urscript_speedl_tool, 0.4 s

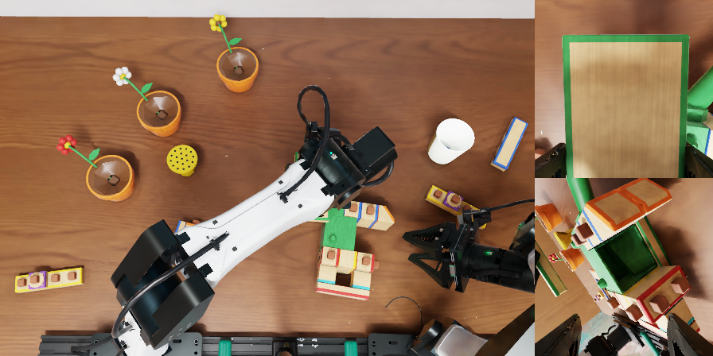R 256 782 152, -77 55 32, 32 77 -56, 50. L 80 759 258, -4 95 31, 100 6 -5, 63. Camera 901, 0 94 34, 100 0 0

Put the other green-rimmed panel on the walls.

speedl(in_tool([-0.001, -0.001, -0.001, 0.00, -0.01, -0.01]), a=5) # right
rq_move(111) # right
speedl(in_tool([-0.134, 0.120, -0.038, -0.08, 0.07, 0.21]), a=5) # left
rq_move(192) # left
